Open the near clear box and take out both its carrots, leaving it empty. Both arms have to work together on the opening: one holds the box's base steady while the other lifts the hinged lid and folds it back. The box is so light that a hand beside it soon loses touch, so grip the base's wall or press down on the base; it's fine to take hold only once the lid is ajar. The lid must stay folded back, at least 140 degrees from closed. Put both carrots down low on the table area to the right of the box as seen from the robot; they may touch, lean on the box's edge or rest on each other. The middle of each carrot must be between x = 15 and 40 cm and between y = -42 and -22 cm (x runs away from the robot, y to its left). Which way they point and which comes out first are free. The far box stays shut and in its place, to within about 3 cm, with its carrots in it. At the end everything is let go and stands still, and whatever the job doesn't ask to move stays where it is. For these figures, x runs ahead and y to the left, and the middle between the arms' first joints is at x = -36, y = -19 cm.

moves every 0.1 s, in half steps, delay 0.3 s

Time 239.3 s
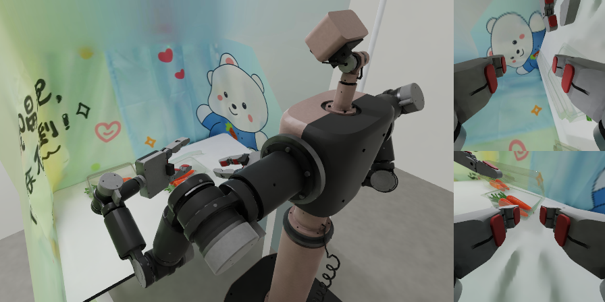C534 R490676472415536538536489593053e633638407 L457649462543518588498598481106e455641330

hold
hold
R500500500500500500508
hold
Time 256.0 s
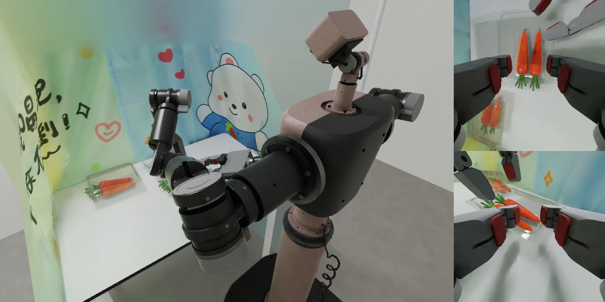C534 R465681477413536532531490595051e615644431 L446673465502595532567523429079e458600379

hold
L500500500500500500508
hold
hold
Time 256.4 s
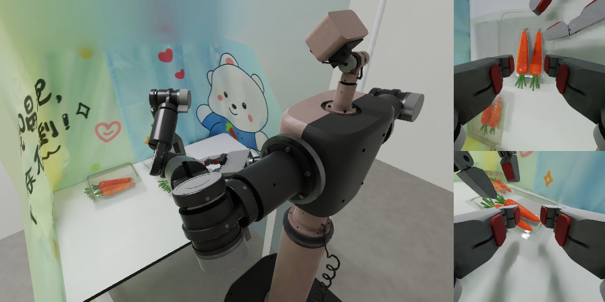C534 R465681477413536532531490595051e615644431 L445673465502595532567523430079e458600379

L500500500500500500509
hold
hold
hold
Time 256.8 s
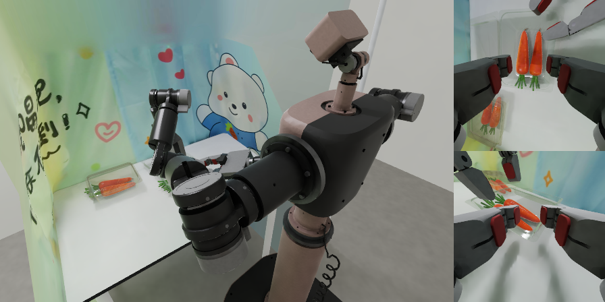C534 R465681477413536532531490595051e615644431 L445673465502595532567523430076e458600379

hold
L500500500500500500507
hold
hold
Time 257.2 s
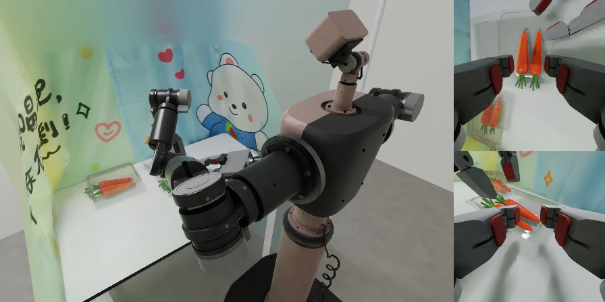C534 R465681477413536532531490595051e615644431 L445673465502595532567523430083e458600379

L500500500500500500508
hold
hold
L500500500500500500507
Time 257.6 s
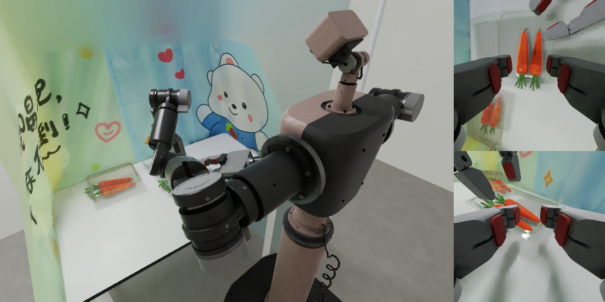C534 R465681477413536532531490595051e615644431 L445673465502595532567523430081e458600379

hold
L500500500500500500505
hold
hold
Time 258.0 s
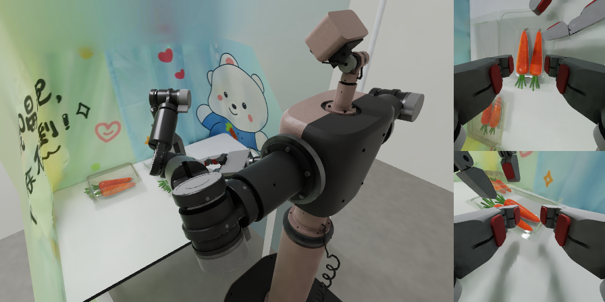C534 R465681477413536532531490595051e615644431 L445673465502595532567523430082e458600379

L500500500500500500507
hold
hold
L500500500500500500509
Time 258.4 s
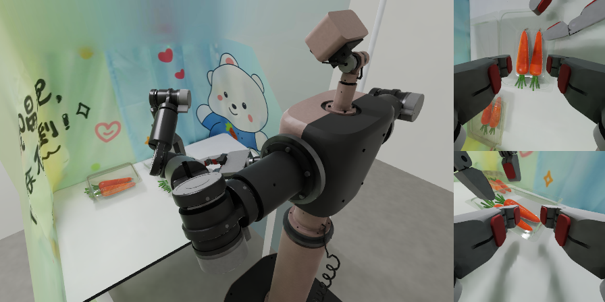C534 R465681477413536532531490595051e615644431 L445673465502595532567523430080e458600379

hold
hold
L500502500500500500508
hold
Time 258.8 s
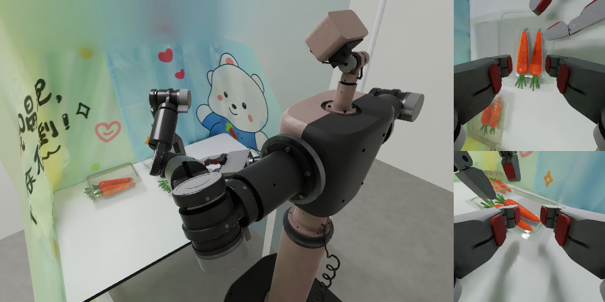C534 R465681477413536532531490595051e615644431 L445673465502595532567523430078e458600379

hold
L500500500500500500508
hold
hold
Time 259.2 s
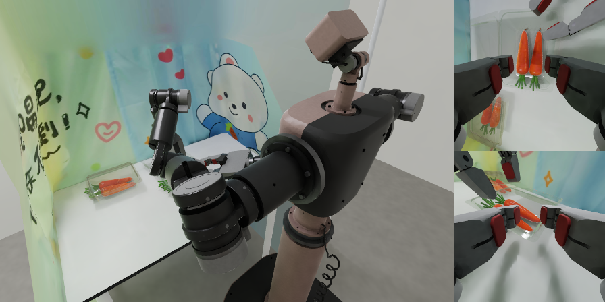C534 R465681477413536532531490595051e615644431 L445673465502595532567523430083e458600379

hold
hold
L500500500500500500505
hold
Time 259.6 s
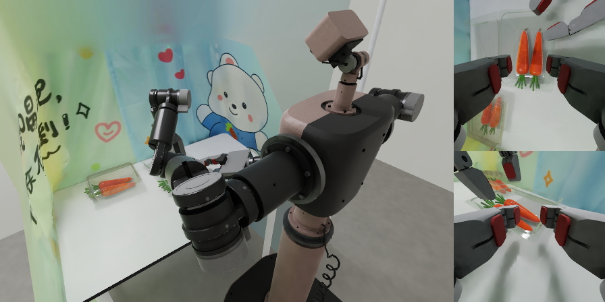C534 R465681477413536532531490595051e615644431 L445673465502595532567523430079e458600379

hold
L500498500500500500509
hold
hold
